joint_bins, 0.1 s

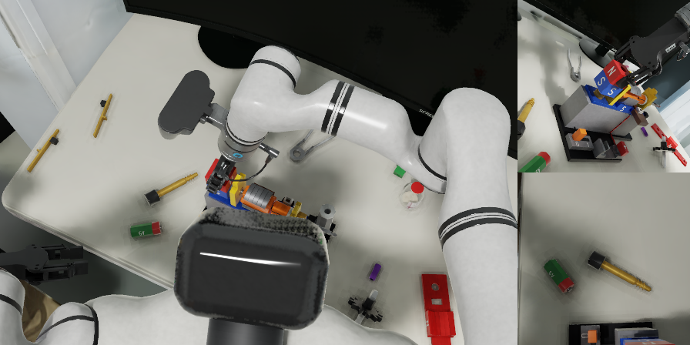R joints 87 105 -128 -67 -105 -77 -177, 328 91 157, 8 24 -97, 95 -33 -1, 39. L joints 21 -68 105 64 36 92 -95, 147 278 189, 32 -87 -37, -57 -49 66, 47. Camera -44 -20 981, 42 5 -91, 13 -99 0

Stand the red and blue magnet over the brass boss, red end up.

127 128 128 127 127 128 128 0 128 128 128 128 128 128 128 193
